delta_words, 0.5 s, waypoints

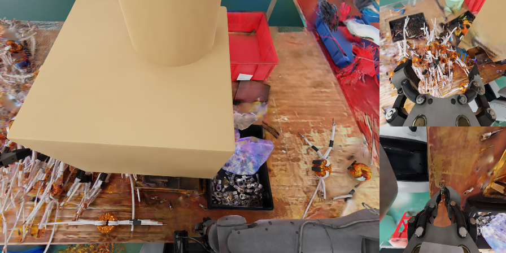R 51 755 -66, -26 97 -1, -9 -2 100, 8. L -424 409 154, 31 59 75, 93 -2 -37, 121. Camera 802, 1 91 42, 100 -1 0

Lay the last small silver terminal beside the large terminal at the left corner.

R right 14 down 19 near 12 tipnear 1 cw 5 close 8
